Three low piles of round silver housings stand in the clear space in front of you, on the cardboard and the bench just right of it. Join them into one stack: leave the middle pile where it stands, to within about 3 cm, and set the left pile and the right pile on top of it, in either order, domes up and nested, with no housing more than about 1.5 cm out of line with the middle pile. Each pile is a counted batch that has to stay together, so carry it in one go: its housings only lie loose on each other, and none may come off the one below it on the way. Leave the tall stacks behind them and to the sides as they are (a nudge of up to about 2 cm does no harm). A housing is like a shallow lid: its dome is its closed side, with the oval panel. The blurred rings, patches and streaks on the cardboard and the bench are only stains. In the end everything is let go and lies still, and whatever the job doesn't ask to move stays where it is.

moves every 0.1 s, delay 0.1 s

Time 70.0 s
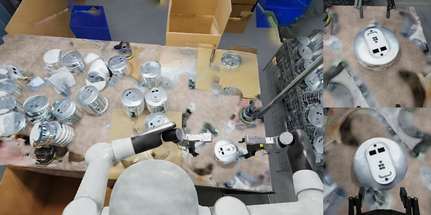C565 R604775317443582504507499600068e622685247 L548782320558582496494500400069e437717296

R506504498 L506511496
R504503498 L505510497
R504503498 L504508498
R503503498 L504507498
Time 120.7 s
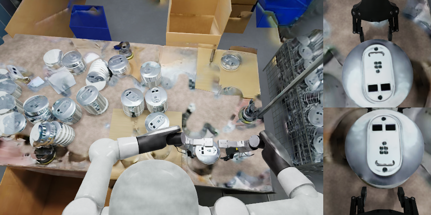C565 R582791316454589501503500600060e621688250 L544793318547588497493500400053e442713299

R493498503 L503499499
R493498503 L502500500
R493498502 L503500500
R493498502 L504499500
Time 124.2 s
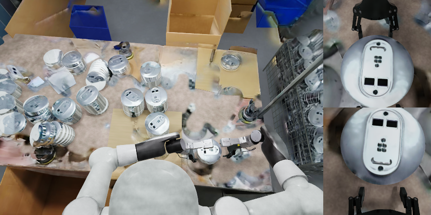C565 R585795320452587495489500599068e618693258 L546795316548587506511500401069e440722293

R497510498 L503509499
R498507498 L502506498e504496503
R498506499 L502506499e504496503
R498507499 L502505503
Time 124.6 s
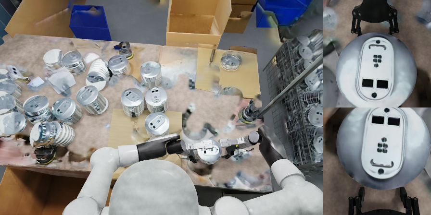C565 R584798320452587495489500599068e618694259 L546799315549587505511500401069e441722292

R498506499 L502503501
R499506499 L501503500
R500506499 L501505499
R500505499 L501504499
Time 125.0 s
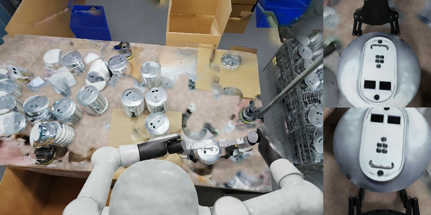C565 R583800320451587495489500599068e617695260 L547800316549587506511500401069e442722293

R500504499 L499504499
R500503498 L498504499
R500503498 L498504499
R500503498 L498504499
R500503498 L498504499
R500503498 L498504499
R500503498 L498504499
R500503498 L497504499
R500504498 L497504499
R500503498 L498504498
R500503498 L498504498
R500503498 L498504498
R499501498500501497492 L498501499499500503493
R497498498500501495492 L498498499499500505493
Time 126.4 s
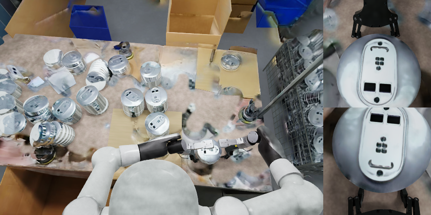C565 R583800320452587495489500599069e617695260 L548800316549587506511500401069e443722293

R495499498500500497490 L500499500500500504491
R494500498500499499494 L503500502500500501495
R495501499500499500493 L505499502500501500493
R493500499500499501495 L505499501500501500495
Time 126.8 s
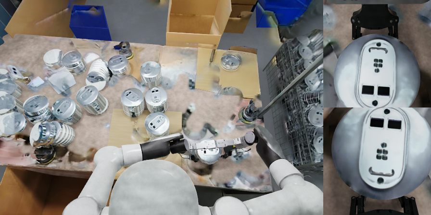C565 R582800320455589495489500599059e618694259 L548800315546589505511500401060e445721293

R492500499500499502493 L505498500501500499494
R490500499500499502495 L506497499501500498494
R489499499500499502494 L506496498500501498493
R488499499500499503495 L507496498e502496503
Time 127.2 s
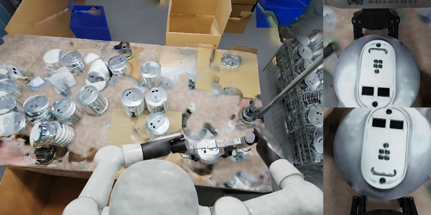C565 R582799320455589495489500599055e618694259 L549800316545589505511500401058e446721293

R488498499500499503495 L507495498
R488497499 L507494498501501498504
R488495499 L507491498
R488493500 L507490498
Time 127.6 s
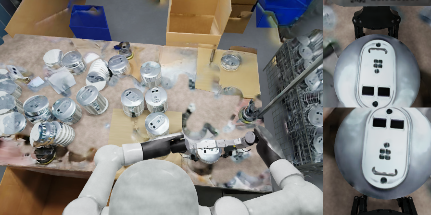C565 R582799319455589495489500599051e618694259 L548800316545589505510500401056e446720294

R488492501 L508488498
R489491501 L509486498
R490493502 L510487499
R490495502 L510489499500501497500
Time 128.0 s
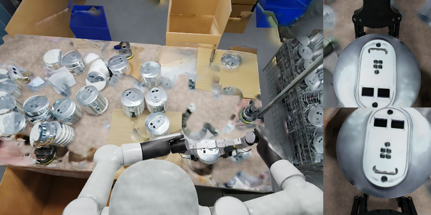C565 R582798319455589494489501599051e618693258 L548799316544589505510500401054e445720294

R490496502 L509490499
R490497502 L509490499
R490497502 L510491499500500497500
R490497501 L510491499500500497500
R490497501 L510491499500501497500e502496503
R490497501 L510491498500501497500
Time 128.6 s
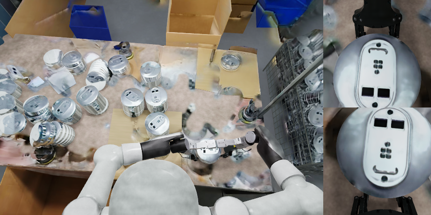C565 R582797319455589495489501599051e618693258 L548798316544590505511500401054e445720294

R490497501 L510491499501501497500
R490497501 L510491499501501497500
R490498501 L510491498500501497500
R490498501 L510491498500501497500
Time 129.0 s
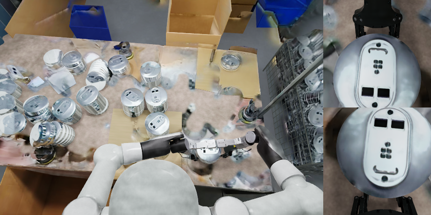C565 R582797319455589495489500599050e618693258 L548798316544589505511500401054e445719295

R490498501 L510491498500501497500
R487497501 L507490499500501497500
R484497501 L504489499500501497500
R478497503 L497489500500501497500
R473497504 L493490502500501497500
R469496505 L489491503
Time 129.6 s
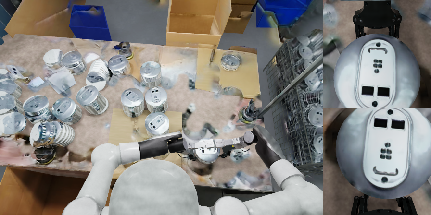C565 R579797319455589494490501599050e618693259 L544798316545589505511500401053e442719295

R470496504 L490490503
R472496504 L492491502
R479497502 L499491501501501497500
R481497502 L501491500501501497500
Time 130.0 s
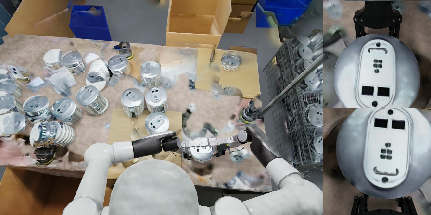C565 R572797321455589495490501599050e617694260 L538797317544589504511500401053e435718296

R481496502 L501491500501501497500
R481496502 L501491501e495492505
R482496503 L502491501e496491505
R483496503 L502491502
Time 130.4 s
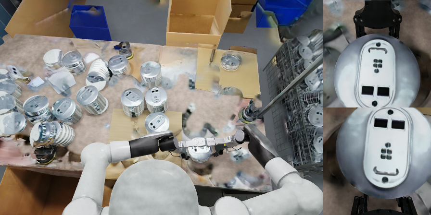C565 R569797321455589495490501599050e617694261 L535797318545589505511500401053e432717296

R483497502 L502492501
R482497501 L502492500
R485497501 L505492500
R488496501 L508492500
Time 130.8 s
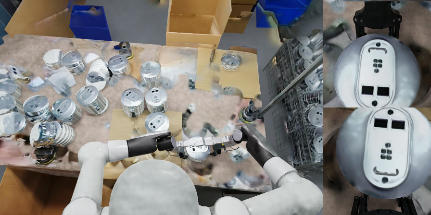C565 R566797321455589495490501599050e617695262 L532797318545589505511500401053e430716297

R489496501 L509491500
R489497501 L509491499
R489497501 L509492499
R490497500 L509492499
R490497500 L510492499
R490497500 L510492499
R490497500 L509492499
R490497500 L509492499
R490497500 L510492499
R490497500 L510492499
R490497500 L509492499
R489492501 L508487500
R488487501 L508482500
R486476502 L506472502500502497500
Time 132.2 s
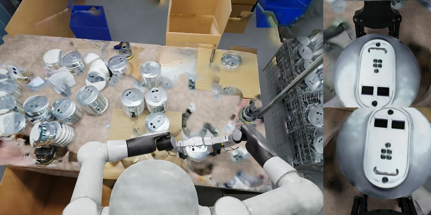C565 R566796322455589495490501599050e617695262 L531797318545589505511500401053e429716297

R485469503 L505464503500502497500
R483458504501501502500 L502453506501503497500
R482452503501503502500 L501446506501505497500
R481447504501503503500 L500442508502506497500
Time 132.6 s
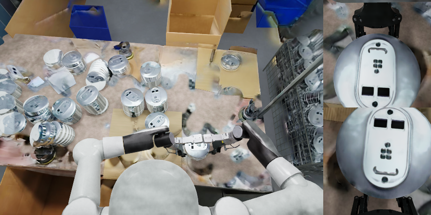C565 R563784322455589495492502600050e618691259 L529785319544590503508499400052e426709300

R481446503501504502500 L500441508501507496500
R477447505502504502500 L496442510501508496500e488453513
R473449506502504502500 L492444512501508497500e487449510
R465455509502504502500 L484450515502509497500
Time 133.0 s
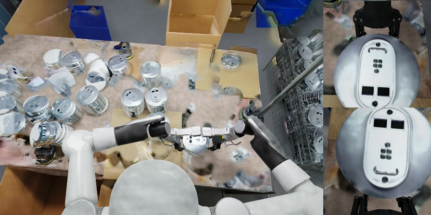C565 R559767323455589498499502600050e620686255 L525768323545589499502499400052e421697304

R459460512502504502500 L479457516501509497500
R456472514502502502500 L476469516501507498500
R457480515502501502500 L477478515501506498500
R461486511502500502500 L481484510500505497500
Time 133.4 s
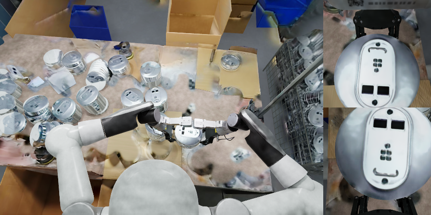C565 R546753328455589502509502600050e619686260 L512753332545589496492500400052e412681304

R461489512502500502500 L481488510500504497500
R459492513 L478491510500504498500
R461493513 L480492509500504498500
R461493514501498502500 L480493509500503498500
